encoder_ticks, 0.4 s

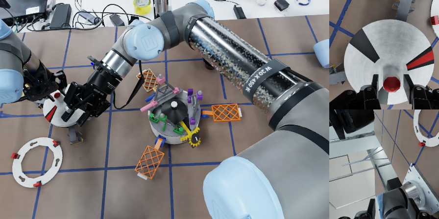R joints 117 -50 62 -59 -26 -35, 402 258 270, -70 65 -30, 7 -35 -93, 50. L joints -75 -101 -105 -63 90 -195, 552 390 151, 1 1 -100, -51 86 0, 39. Camera 171 -8 803, 42 2 -91, -4 -100 -4
3383,1476,2754,1380,1753,1645,50,1197,894,851,1335,3067,-166,39

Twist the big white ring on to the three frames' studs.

3383,1476,2754,1380,1753,1645,50,1212,942,924,1201,3071,-115,39
